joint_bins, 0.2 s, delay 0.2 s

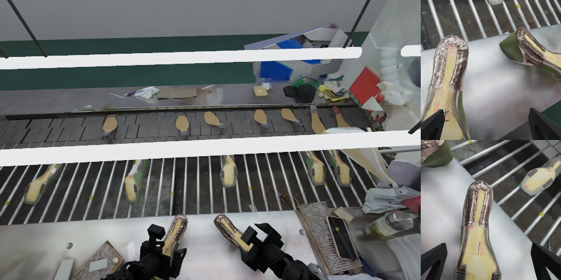R joints 30 -27 24 124 17 -36 15, 333 -70 181, 62 40 -68, 71 -65 27, 83. L joints -39 38 -10 -125 41 32 -4, 305 176 173, 56 -44 -70, -34 -89 29, 82. Torso joints -170. Base. Camera 157 62 900, 63 -1 -78, -1 -100 0

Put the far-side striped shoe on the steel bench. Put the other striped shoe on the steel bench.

done
